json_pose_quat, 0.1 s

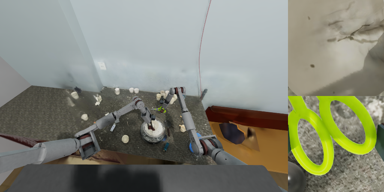R 668 -183 116, 24 2 -97, 84 -51 19, 66. L 494 -82 122, -11 -43 -89, -99 12 6, 70. Base. Camera 115 1 878, 69 0 -73, 0 -100 0
{"right": {"position": [0.668, -0.183, 0.116], "rotation": [0.049, 0.863, 0.490, 0.110], "gripper": 0.066}, "left": {"position": [0.494, -0.082, 0.122], "rotation": [0.191, 0.650, -0.725, 0.127], "gripper": 0.070}, "base": [0.000, 0.000, 0.000]}

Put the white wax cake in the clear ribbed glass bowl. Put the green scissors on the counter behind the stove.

{"right": {"position": [0.671, -0.178, 0.069], "rotation": [0.003, 0.880, 0.468, 0.077], "gripper": 0.025}, "left": {"position": [0.495, -0.083, 0.120], "rotation": [0.191, 0.649, -0.725, 0.128], "gripper": 0.028}}
